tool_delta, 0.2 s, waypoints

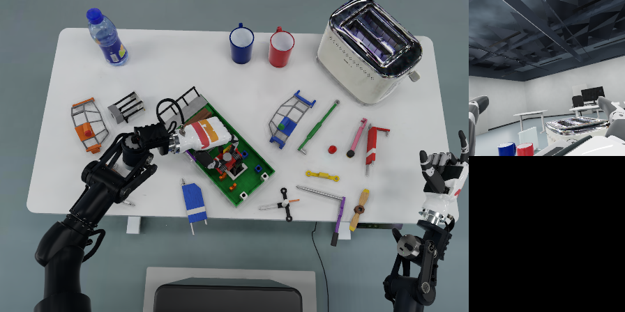R 467 766 262, -32 -52 80, 88 15 45, 105, tips -6 68 201, -8 195 210, -16 119 145, -37 123 145, -55 128 144. L -21 892 269, 39 86 -34, 76 -9 65, 21, tips -16 123 184, -11 172 184, 1 134 131, 21 141 129, 39 150 128. Camera 1023, 0 96 29, 100 0 0

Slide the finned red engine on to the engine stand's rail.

R500500500500500500499 L500503501500500499479t500500500i500500500
